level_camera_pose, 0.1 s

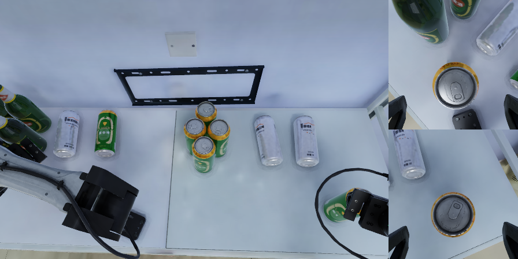R 376 583 107, 21 83 52, 93 -1 -36, 98. L -470 583 201, -30 91 26, 66 0 75, 98. Camera 787, -4 88 47, 100 5 0
R594646277521583552593499464098 L383646300470591526566500575098

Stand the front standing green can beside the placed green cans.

L383646300469591526566500575098
